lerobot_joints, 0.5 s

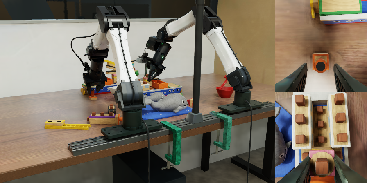R joints 14 126 101 -55 -30 -72, 424 -56 96, 3 51 -86, 100 -2 2, 31. L joints -7 122 83 -21 -1 -3, 507 205 48, 50 -3 -87, -5 -100 0, 42. Camera -784 651 379, 86 -46 -24, -47 -88 0
{"right_j1.pos": 13.7, "right_j2.pos": 125.5, "right_j3.pos": 100.6, "right_j4.pos": -54.9, "right_j5.pos": -29.8, "right_j6.pos": -72.0, "right_grip.pos": 32, "left_j1.pos": -6.8, "left_j2.pos": 122.4, "left_j3.pos": 83.0, "left_j4.pos": -20.8, "left_j5.pos": -1.0, "left_j6.pos": -2.8, "left_grip.pos": 43}

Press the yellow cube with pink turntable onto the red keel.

{"right_j1.pos": 13.9, "right_j2.pos": 126.5, "right_j3.pos": 100.6, "right_j4.pos": -54.6, "right_j5.pos": -29.1, "right_j6.pos": -71.9, "right_grip.pos": 21, "left_j1.pos": -6.9, "left_j2.pos": 124.6, "left_j3.pos": 84.2, "left_j4.pos": -19.5, "left_j5.pos": -1.2, "left_j6.pos": -3.4, "left_grip.pos": 43}
